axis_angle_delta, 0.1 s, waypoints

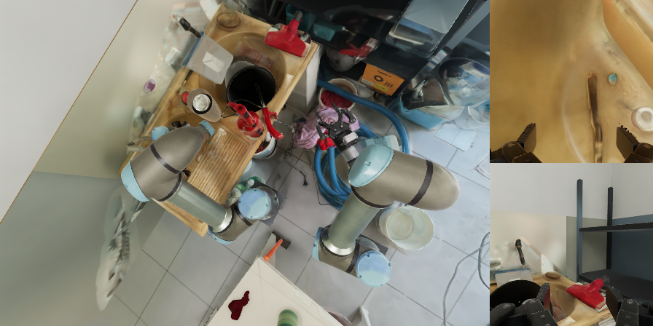R 443 151 427, 57 82 0, 82 -57 0, 65. L 123 775 155, 18 18 -97, -62 -74 -26, 88. Camera 108 74 1407, 1 26 -97, 45 -86 -23

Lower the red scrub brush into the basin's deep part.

right position: -0.1 -0.1 0.0; rotation: -0.41 0.67 -0.62 0.1; gripper: 6.4
left position: -1.5 0.8 11.2; rotation: 0.20 0.10 -0.98 6.8
